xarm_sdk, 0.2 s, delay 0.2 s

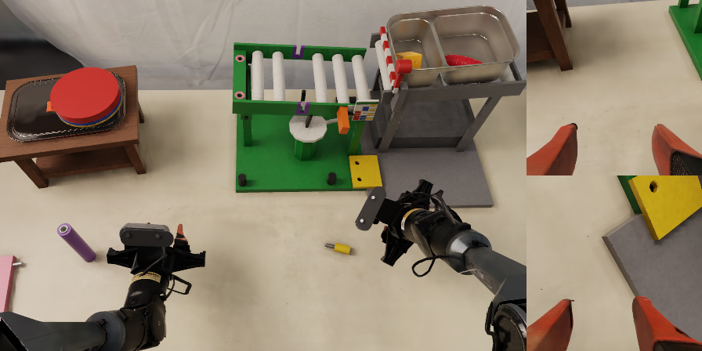R 362 -273 62, 50 -3 -86, 76 -46 46, 44. L 330 170 95, 88 2 -47, -3 -100 -9, 51. Camera -2 -8 849, 51 -1 -86, -2 -100 0
right.set_servo_cartesian([362.4, -272.9, 62.5, 152.1, -12.4, 65.2])
right.set_gripper_position(360)
left.set_servo_cartesian([330.0, 170.2, 95.2, -169.4, -61.4, -10.8])
left.set_gripper_position(422)

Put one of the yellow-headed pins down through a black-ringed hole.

right.set_servo_cartesian([332.0, -321.4, 68.2, 167.3, 21.5, 88.7])
right.set_gripper_position(359)
left.set_servo_cartesian([280.8, 269.8, 115.0, -172.6, -60.0, 12.7])
left.set_gripper_position(426)
